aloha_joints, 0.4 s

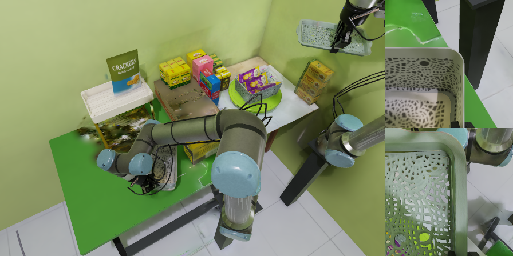R joints 123 -107 55 -40 -97 -10, 138 -97 623, 8 -9 -99, -68 72 -13, 13. L joints 132 -82 114 -97 -103 -18, 229 606 109, -16 -45 -88, -90 44 -6, 4. Camera -256 701 1144, 52 -30 -80, -50 -87 0
[2.305, -1.427, 1.985, -1.686, -1.801, -0.317, 0.05, 2.145, -1.861, 0.960, -0.694, -1.696, -0.179, 0.15]

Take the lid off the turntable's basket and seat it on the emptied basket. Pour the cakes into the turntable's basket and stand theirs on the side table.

[2.322, -1.306, 1.939, -1.659, -1.828, -0.282, 0.00, 2.145, -1.861, 0.960, -0.694, -1.696, -0.179, 0.00]
